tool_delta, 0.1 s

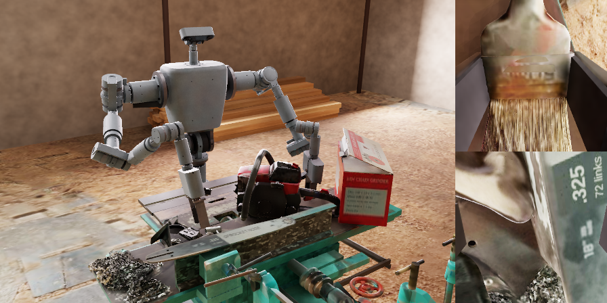R -85 714 1298, 24 94 -24, 27 -30 -92, 88. L 365 860 1816, -1 100 6, -16 -7 99, 47. Camera 891, 0 34 94, 100 0 0

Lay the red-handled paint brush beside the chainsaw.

R521531518497504481500 L496493516500501503457
